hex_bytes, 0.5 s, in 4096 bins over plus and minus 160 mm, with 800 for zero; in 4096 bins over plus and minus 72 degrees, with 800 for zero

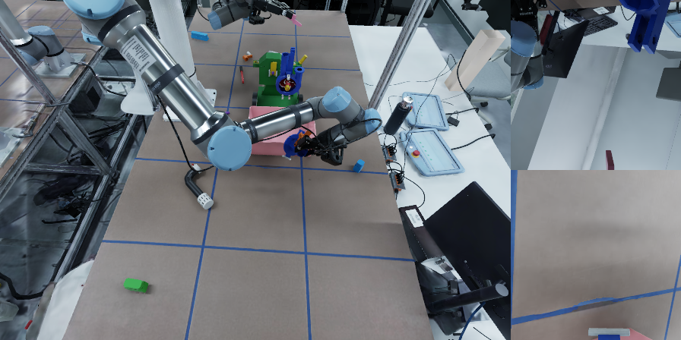R 186 831 670, -59 78 22, -80 -60 -6, 49. L 141 506 1109, 75 12 -65, 59 31 74, 14. Camera 1012, 0 82 57, 100 0 0

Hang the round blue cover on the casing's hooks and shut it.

6477D679483B79C6F3E75800800800800800800FF6
